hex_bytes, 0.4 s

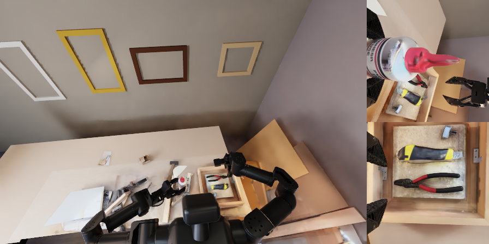R 326 1167 487, 4 100 0, -9 1 100, 56. L -27 1148 393, 73 44 53, 59 -1 -81, 57. Camera 1336, -2 75 66, 100 2 0

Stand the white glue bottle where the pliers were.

800800800800800800699798A2F87C6EF80A88FD27
